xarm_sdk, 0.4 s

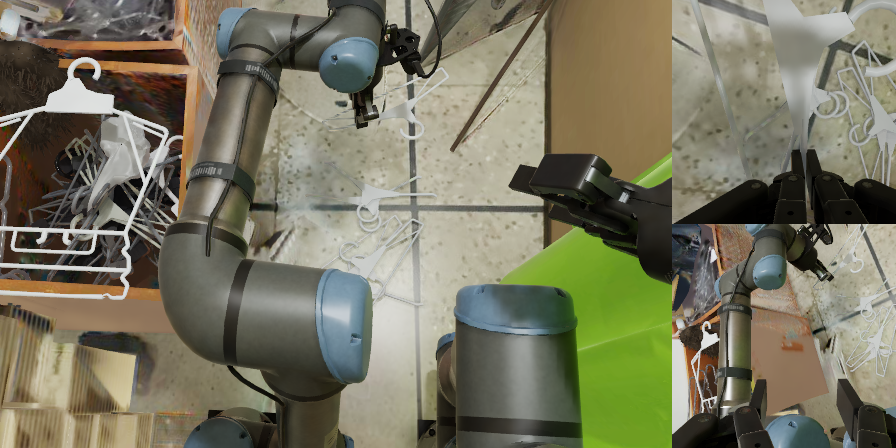R 255 -155 741, 46 48 -75, -22 -75 -62, 50. L 587 -2 222, -23 -3 -97, -92 -32 23, 5. Camera 74 0 1211, 30 3 -95, 5 -100 -2
right.set_servo_cartesian([254.8, -155.4, 741.0, -140.2, -13.7, -27.5])
right.set_gripper_position(490)
left.set_servo_cartesian([587.5, -2.5, 221.5, 166.9, 2.3, -71.5])
left.set_gripper_position(44)

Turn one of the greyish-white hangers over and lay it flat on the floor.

right.set_servo_cartesian([254.7, -155.6, 741.0, -140.3, -13.7, -27.4])
right.set_gripper_position(488)
left.set_servo_cartesian([669.4, 8.0, 110.9, 178.7, 5.4, -38.6])
left.set_gripper_position(0)
